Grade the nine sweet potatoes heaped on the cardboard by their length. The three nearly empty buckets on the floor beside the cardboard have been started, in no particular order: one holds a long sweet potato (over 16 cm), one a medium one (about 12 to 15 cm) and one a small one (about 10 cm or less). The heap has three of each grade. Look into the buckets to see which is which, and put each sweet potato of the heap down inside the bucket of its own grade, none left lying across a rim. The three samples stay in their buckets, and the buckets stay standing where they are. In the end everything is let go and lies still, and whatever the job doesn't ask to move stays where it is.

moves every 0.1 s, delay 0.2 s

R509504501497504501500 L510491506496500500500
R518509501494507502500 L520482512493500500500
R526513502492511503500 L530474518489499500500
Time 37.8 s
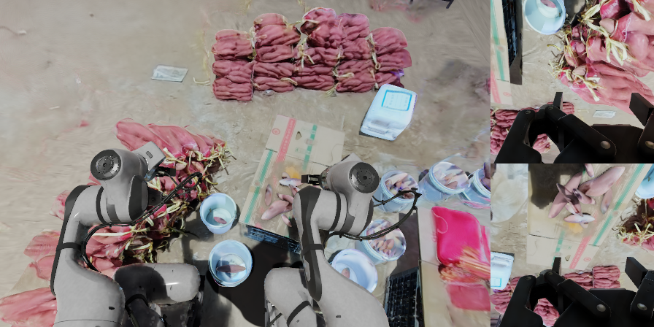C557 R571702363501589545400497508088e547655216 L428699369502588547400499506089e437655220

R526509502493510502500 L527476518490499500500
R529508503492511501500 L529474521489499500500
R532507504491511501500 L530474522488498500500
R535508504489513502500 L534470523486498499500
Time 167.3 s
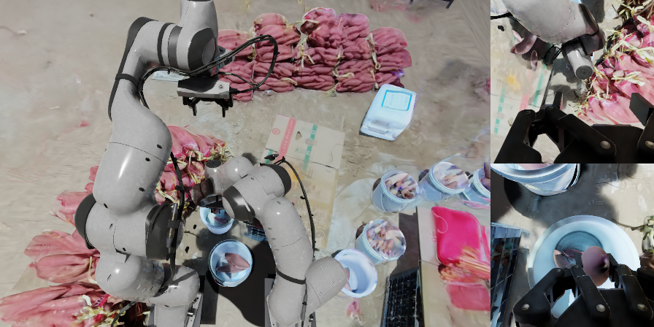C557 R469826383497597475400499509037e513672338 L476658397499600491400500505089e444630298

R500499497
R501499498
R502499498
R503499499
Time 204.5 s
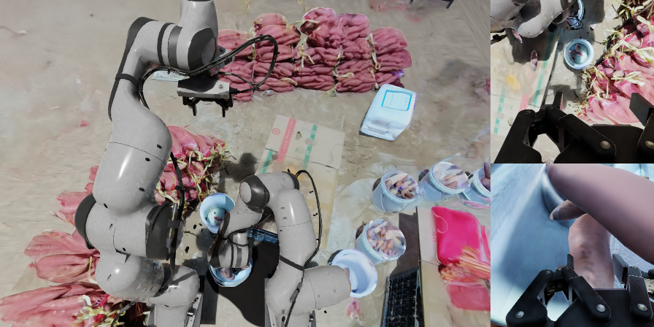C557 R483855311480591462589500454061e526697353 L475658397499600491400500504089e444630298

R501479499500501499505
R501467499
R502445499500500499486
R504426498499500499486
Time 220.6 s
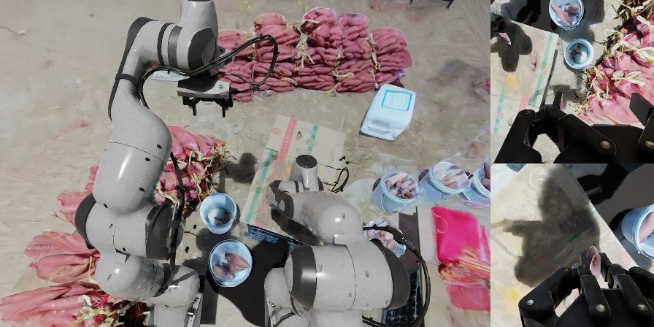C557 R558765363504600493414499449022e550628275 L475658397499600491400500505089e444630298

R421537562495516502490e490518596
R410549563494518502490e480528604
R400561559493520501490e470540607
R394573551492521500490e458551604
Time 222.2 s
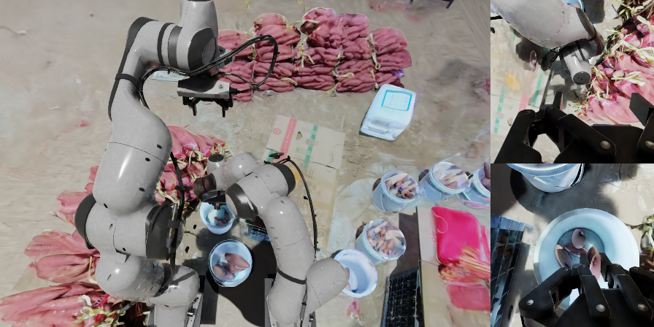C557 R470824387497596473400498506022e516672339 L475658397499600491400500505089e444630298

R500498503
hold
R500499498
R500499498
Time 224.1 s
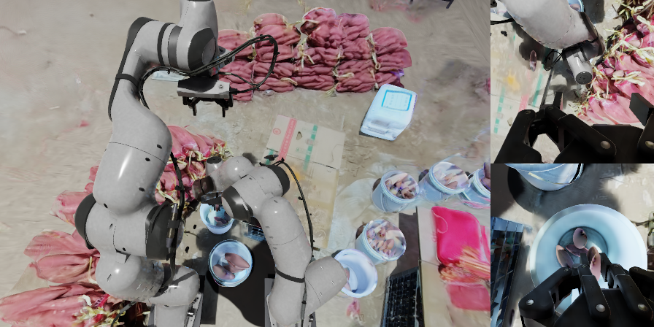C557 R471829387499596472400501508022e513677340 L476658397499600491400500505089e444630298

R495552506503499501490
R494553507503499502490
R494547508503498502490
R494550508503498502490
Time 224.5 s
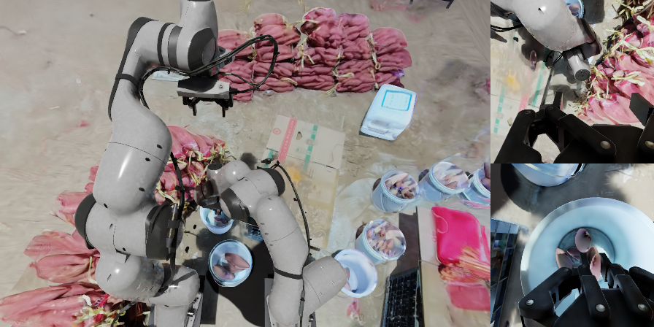C557 R471843386499596472400502509022e511688343 L476658397499600491400500505089e444630298

R494553507503498502490
R494548507503498502490
R494541507503498502490
R494533507503498502490
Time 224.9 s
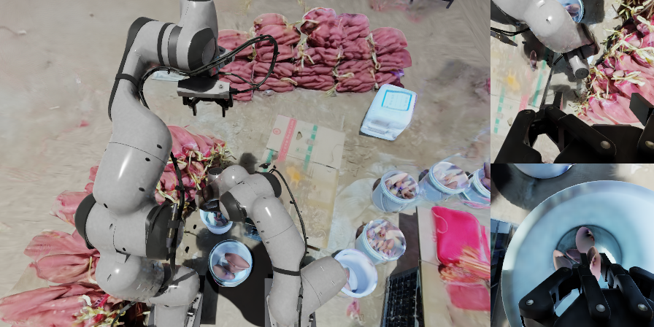C557 R471854386500596472400502509022e510697345 L476658397499600491400500505089e444630298

R494527508503497502490
R494524507503497502490
R495523506503497502490
R496523505503498502490
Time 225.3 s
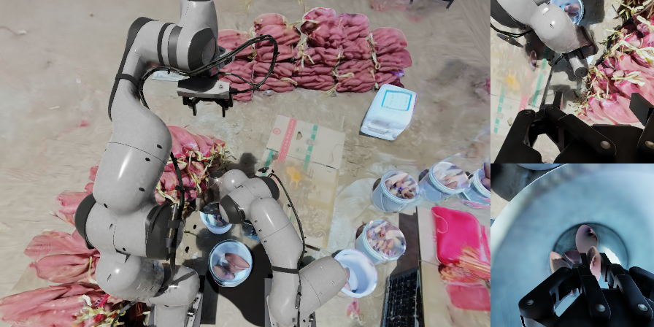C557 R471862387499596472400502509022e509705346 L476658397499600491400500505089e444630298

R497524504503498502490
R497524504503498502490
R497522504503497502490
R497519504503497502490
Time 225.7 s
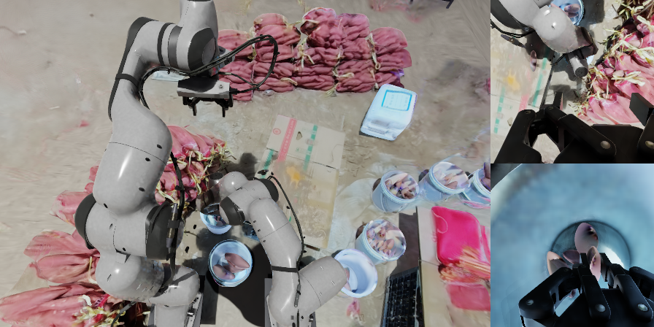C557 R470866387499596472400502509022e509709346 L476658397499600491400500505089e444630298

R497515504503497502522
R497511504503498502522
R497509504503498502522
R497508504503498501514
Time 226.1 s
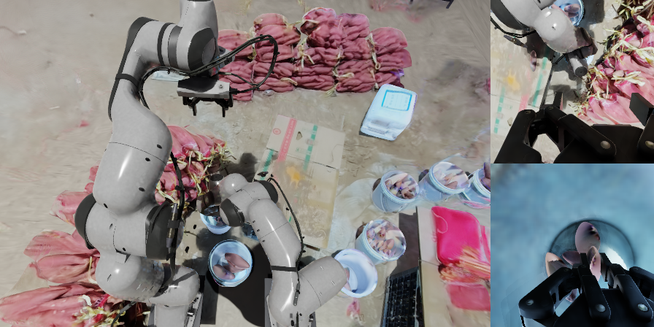C557 R470869387499596472400502509026e509712346 L476658397499600491400500505089e444630298

R498508502502498501500
R498506501
R499504501
hold
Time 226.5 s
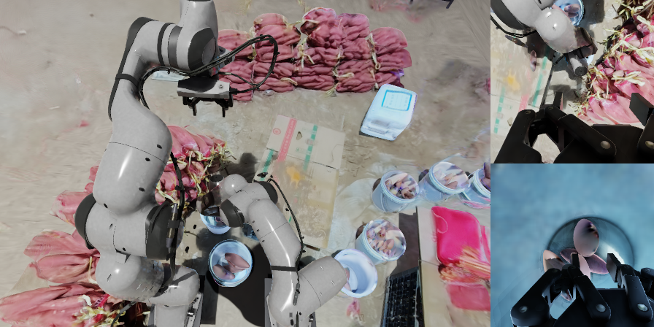C557 R470870388498596473400501508044e509713346 L476658397499600491400500505089e444630298

hold
hold
hold
R501499499
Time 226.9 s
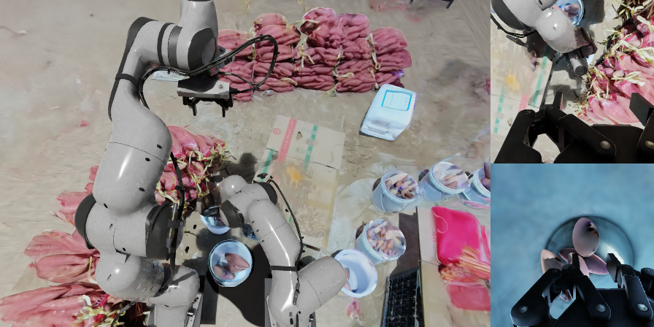C557 R469871388498597474400500507044e509715345 L476658397499600491400500505089e444630298

R501495499
R501491498
R501478498
R501466498
R502446497
R504429494
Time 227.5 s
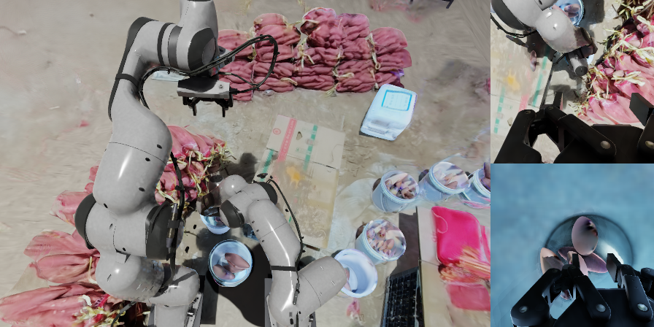C557 R469870389498597475400500507044e509713345 L476658397499600491400500505089e444630298

R506417491498501499535
R508411488498501499535
R511431484497501498533
R513432481503502497523
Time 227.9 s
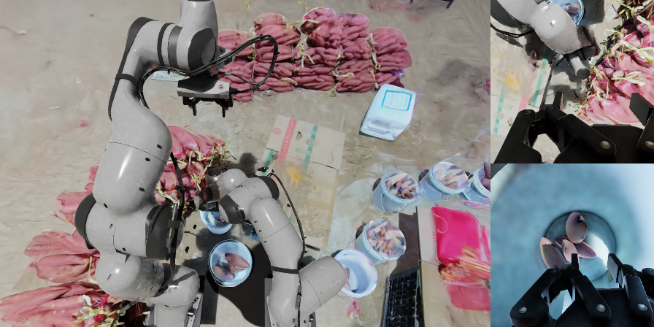C557 R466853393497597477400498506057e509699345 L476658397499600491400500505089e444630298

R514432481510502497513
R513426482510502497500
R513418482507502497500
R514413483503502497500
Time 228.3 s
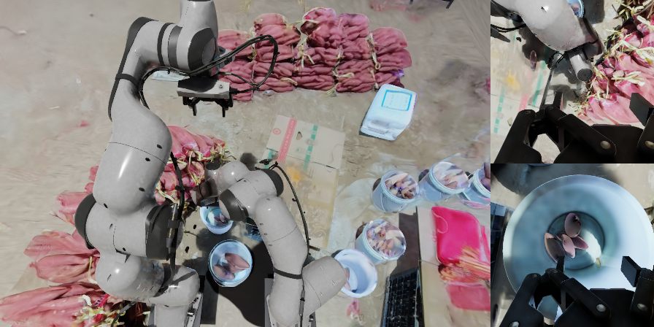C557 R466836392497599484400498505080e510682340 L476658397499600491400500505089e444630298

R515411487501502497500
R518413486499502497500
R517415485498503497500
R516438484498503497500
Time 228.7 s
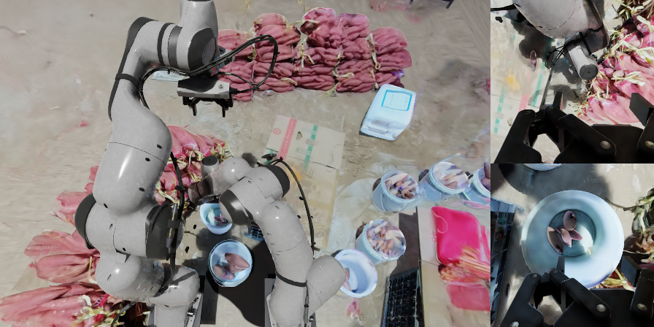C557 R465816392497599488400497505080e512667333 L476658397499600491400500505089e444630298

R515461483498503497500
R514482483498502497500
R513494484498502497500
R511498486498502497500
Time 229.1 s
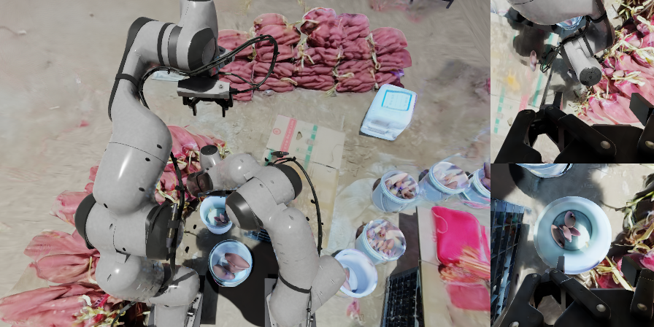C557 R467798392496599488400497506080e517655326 L476658397499600491400500505089e444630298

R510496489498502497500
R507494492499502498500
R505493494
R503494497
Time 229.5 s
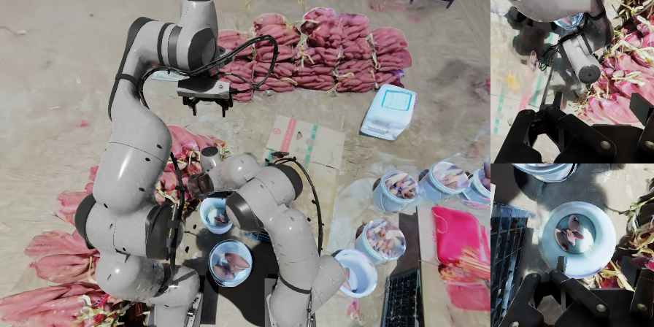C557 R469799389498599487400499506080e517655326 L476658397499600491400500505089e444630298

R502496498
hold
hold
R499502501
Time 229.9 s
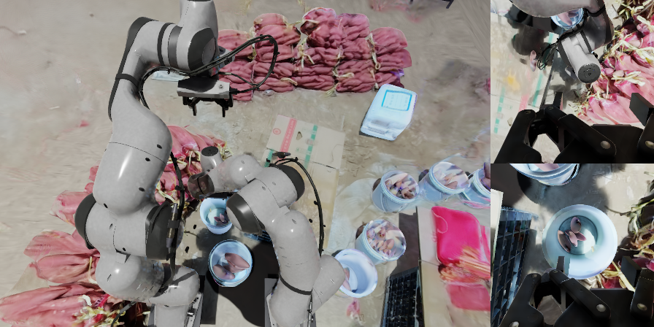C557 R470797388499599486400500508080e518653324 L476658397499600491400500505089e444630298

R499502501
R498502501
R498502501
R498502502
R498502502
R498502502
R498502502
R498502502
R498502502
R498502502
R498502502
R498501502
R499501501
hold
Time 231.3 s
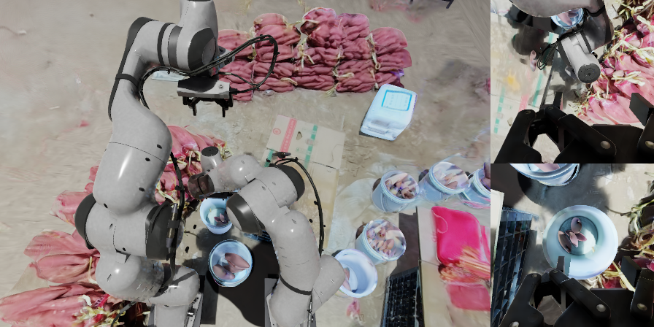C557 R470798388499599486400500508080e518653324 L476658397499600491400500505089e444630298

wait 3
R501500502499500500500e500501502
R506501507497500499500e501505506
R514503515495499498500e503510513
R525504524491499497500e507516522
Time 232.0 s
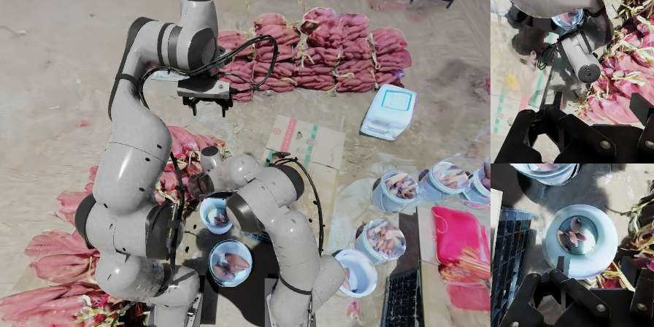C557 R470798388499599486400500508080e518654325 L476658397499600491400500505089e444630298

R538506534488499497500e511523531
R548506541484499497500e516530538
R557506544482499498500e520537543
R564505544480499499500e524543546
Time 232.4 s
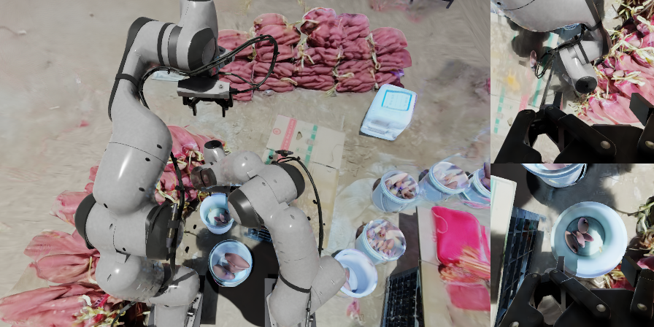C557 R476798394502598478400504508080e519657329 L476658397499600491400500505089e444630298

R569504542478499501500e529548546
R573501537477499502500e533552545
R576499532477499504500e536554542
R576496526478500505500e539555538
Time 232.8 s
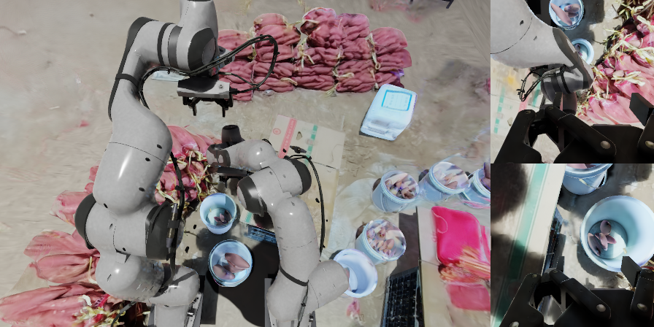C557 R497798405504591459401508508080e527666340 L476658397499600491400500505089e444630298

R573494519479500507500e540554533
R568491514481501508500e539552527
R560490509483501508500e537548522
R550490506486501508500e532543517
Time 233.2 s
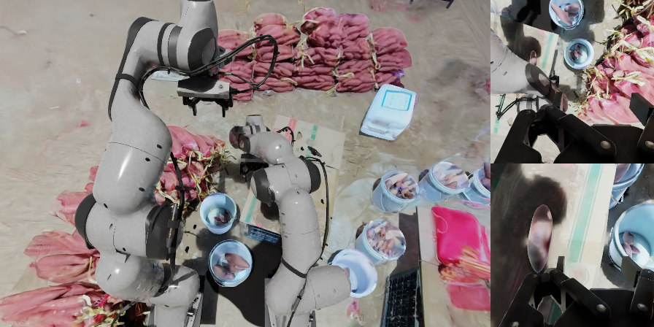C557 R522796410501580440401508508080e538679350 L476658397499600491400500505089e444630298

R538492504489500508500e526536512
R524494503493500506500e517527508
R510497503496499505500e509519505
R501498503498498504500
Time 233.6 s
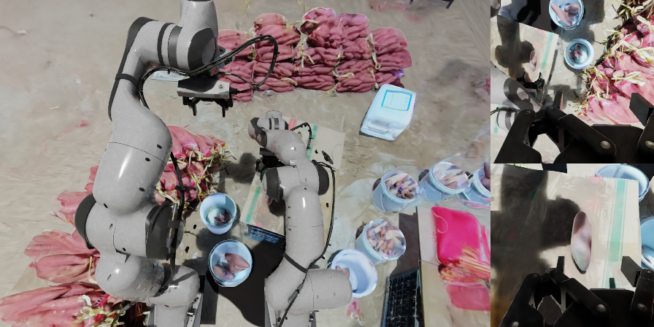C557 R539793411495571429401504510080e547689355 L476658397499600491400500505089e444630298

R497498502499498503500
R496498502499498503500
R498497501499498503500
R499498501
